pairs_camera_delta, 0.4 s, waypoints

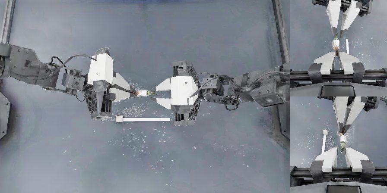R 34 -5 721, -81 4 59, -3 -100 2, 13. L -44 -8 722, 81 18 56, 1 95 -31, 5. Camera 788, -1 -29 -96

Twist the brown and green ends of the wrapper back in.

R: position x=+1 y=-2 z=+6 rotation rx=-0.1 ry=+0.7 rz=+0.4 grip=-1 | L: position x=+0 y=+0 z=+0 rotation rx=+0.0 ry=+0.1 rz=-0.1 grip=-5
